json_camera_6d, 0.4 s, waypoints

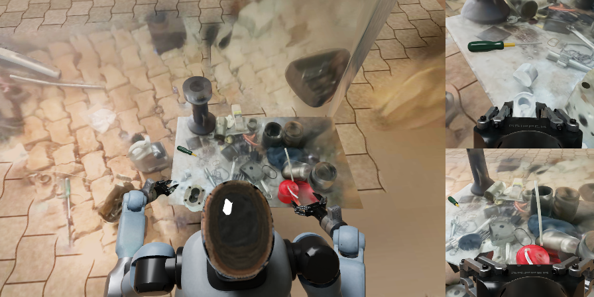R 343 208 1168, -28 -34 90, 94 -28 18, 104. L -254 184 1428, 44 -15 88, 81 50 -32, 35. Camera 1370, -2 -51 -86
{"right": {"position": [0.343, 0.208, 1.168], "rotation": [-0.191, -0.897, -0.398, 0.942, -0.281, 0.182], "gripper": 0.104}, "left": {"position": [-0.254, 0.184, 1.428], "rotation": [0.390, -0.854, -0.344, 0.808, 0.497, -0.316], "gripper": 0.035}}

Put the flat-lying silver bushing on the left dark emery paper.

{"right": {"position": [0.343, 0.208, 1.168], "rotation": [-0.191, -0.897, -0.398, 0.942, -0.281, 0.182], "gripper": 0.104}, "left": {"position": [-0.255, 0.172, 1.411], "rotation": [0.387, -0.852, -0.353, 0.814, 0.495, -0.304], "gripper": 0.000}}
